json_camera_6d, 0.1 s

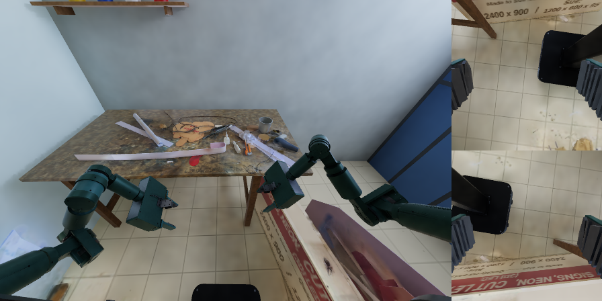R 158 207 629, -43 70 57, -15 -68 72, 80. L -205 250 580, 41 64 64, 13 66 -74, 80. Base. Camera 775, 0 -75 -66
{"right": {"position": [0.158, 0.207, 0.629], "rotation": [-0.891, -0.227, -0.394, -0.146, -0.678, 0.720], "gripper": 0.080}, "left": {"position": [-0.205, 0.250, 0.580], "rotation": [0.900, -0.394, -0.185, 0.134, 0.656, -0.743], "gripper": 0.080}, "base": [0.000, 0.000, 0.000]}

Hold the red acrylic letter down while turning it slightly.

{"right": {"position": [0.159, 0.206, 0.630], "rotation": [-0.891, -0.228, -0.392, -0.143, -0.678, 0.721], "gripper": 0.080}, "left": {"position": [-0.206, 0.250, 0.580], "rotation": [0.899, -0.397, -0.184, 0.137, 0.656, -0.742], "gripper": 0.080}, "base": [0.000, 0.000, 0.000]}
